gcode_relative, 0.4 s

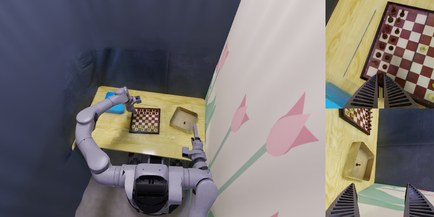R 369 -254 213, 94 2 -34, 34 2 94, 119. L 624 191 46, 19 -12 -97, -93 -33 -14, 11. Camera -187 -29 1333, 55 -1 -83, 2 -100 3

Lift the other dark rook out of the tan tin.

T1 G91 G1 X-0.5 Y0.5 Z-0.5 A20.8 B1.7 C-7.2 S73.2
T2 G91 G1 X-2.8 Y-1.2 Z15.1 A0.0 B0.0 C0.0 S13.3
